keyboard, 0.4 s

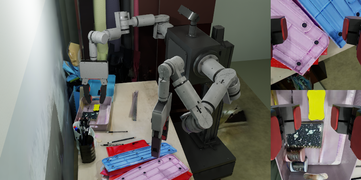R -266 1185 1602, -1 99 -14, 100 1 -3, 64. L 123 1089 1087, 0 100 1, 40 -1 92, 106. Camera 1261, 0 56 83, 100 0 0

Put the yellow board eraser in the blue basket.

R> d1 f23 s1 e1 z9
